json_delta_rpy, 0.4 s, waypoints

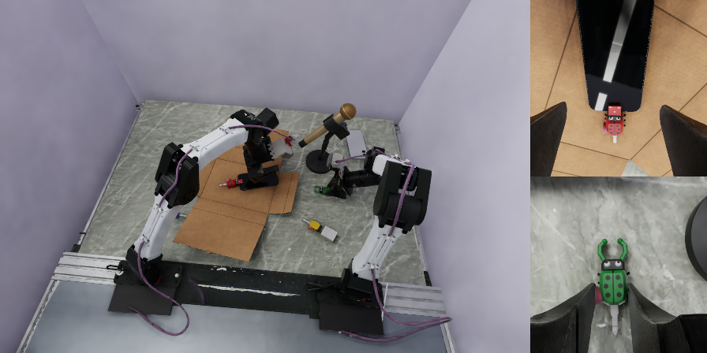R 348 -255 27, 13 78 -61, 98 -18 -3, 30. L 374 17 78, 6 -23 -97, -96 -29 2, 86. Camera -173 -46 924, 53 2 -85, 8 -100 2

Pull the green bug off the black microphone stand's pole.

{"right": {"position": {"x": 0.3, "y": -0.2, "z": 0.0}, "rotation": {"roll": -0.1, "pitch": 0.0, "yaw": 0.0}, "grip": 0.54}, "left": {"position": {"x": 0.1, "y": -0.1, "z": 1.0}, "grip": 1.00}}
